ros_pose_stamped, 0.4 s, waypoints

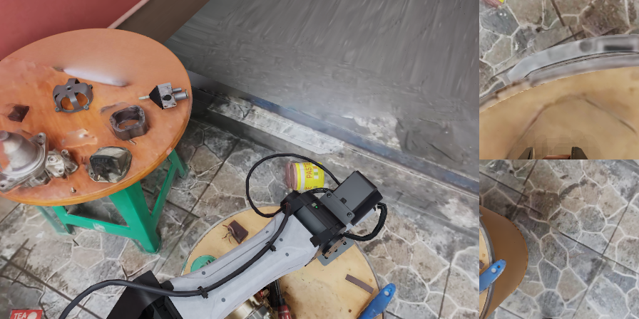R 274 -360 292, 45 0 -90, -1 -100 0, 98. L 383 -140 30, 38 -21 -90, -79 -58 -20, 17. Camera 100 18 705, 55 -1 -83, -2 -100 0
right_pose: {position: {x: 0.2742, y: -0.3596, z: 0.2923}, orientation: {x: 0.973, y: -0.003, z: 0.229, w: 0.001}}
right_gripper: {position: 0.0982}
left_pose: {position: {x: 0.3834, y: -0.1398, z: 0.0295}, orientation: {x: 0.860, y: -0.458, z: 0.224, w: 0.002}}
left_gripper: {position: 0.0171}

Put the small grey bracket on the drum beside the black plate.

right_pose: {position: {x: 0.2742, y: -0.3595, z: 0.2923}, orientation: {x: 0.973, y: -0.003, z: 0.229, w: 0.001}}
left_pose: {position: {x: 0.3926, y: -0.1544, z: 0.0273}, orientation: {x: 0.857, y: -0.447, z: 0.257, w: 0.015}}
left_gripper: {position: 0.0000}
